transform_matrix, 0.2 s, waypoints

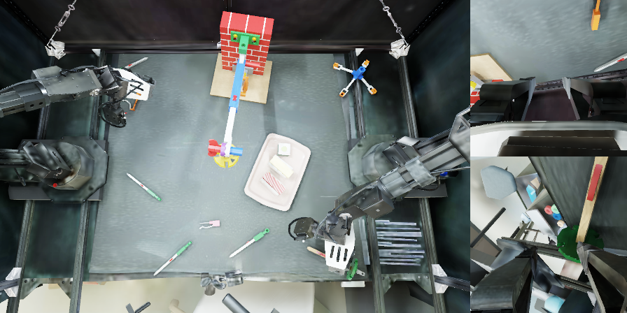R -273 -299 84, -62 -16 -77, 75 -42 -51, 35. L 247 234 120, 45 -29 -85, 41 90 -10, 32. Camera -165 -10 877, 23 -1 -97, -1 -100 1
right matrix: 0.238 0.748 -0.619 -0.273 0.893 -0.419 -0.164 -0.299 -0.382 -0.514 -0.768 0.084; gripper: 0.035
left matrix: -0.793 0.415 0.446 0.247 0.308 0.905 -0.293 0.234 -0.525 -0.095 -0.846 0.120; gripper: 0.032

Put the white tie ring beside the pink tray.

right matrix: 0.238 0.750 -0.617 -0.273 0.882 -0.433 -0.186 -0.308 -0.407 -0.500 -0.764 0.068; gripper: 0.036
left matrix: -0.870 0.332 0.365 0.253 0.300 0.943 -0.142 0.270 -0.392 -0.014 -0.920 0.102
